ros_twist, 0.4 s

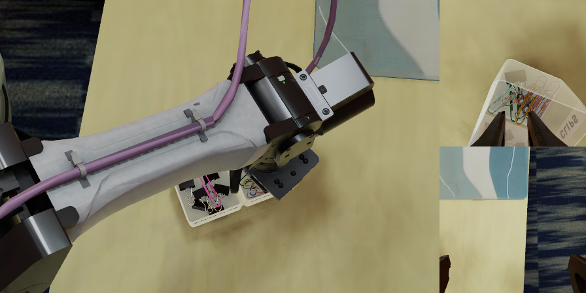R 279 -358 305, 48 -1 -88, 0 -100 1, 90. L 253 -53 52, 8 -2 -100, -67 -74 -4, 17. Camera 60 -12 789, 27 2 -96, 6 -100 0

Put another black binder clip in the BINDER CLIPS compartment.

right_twist: {linear: {x: 0.000, y: 0.000, z: 0.000}, angular: {x: 0.00, y: 0.00, z: 0.00}}
right_gripper: {position: 0.090}
left_twist: {linear: {x: 0.001, y: 0.000, z: -0.015}, angular: {x: 0.00, y: 0.00, z: 0.00}}
left_gripper: {position: 0.016}
